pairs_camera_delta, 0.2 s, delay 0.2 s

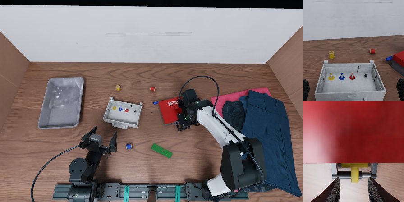R 174 109 843, -5 33 94, 96 -24 13, 28. L -198 131 696, 25 -81 53, 97 21 -14, 91. Camera 876, 1 -45 -89

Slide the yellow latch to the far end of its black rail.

R: position x=+0 y=+3 z=+7 rotation rx=-0.3 ry=+0.3 rz=-0.2 grip=-1
